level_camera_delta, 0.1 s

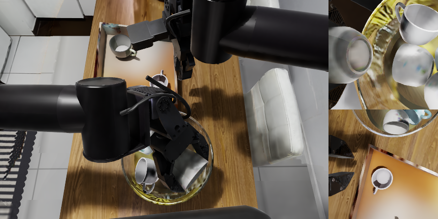R 54 561 342, 0 100 0, -27 0 96, 26. L 76 579 62, 42 78 -46, 66 8 75, 88. Camera 714, 1 93 38, 100 -1 0

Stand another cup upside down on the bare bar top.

R500500500500500500501 L491495497491489505459
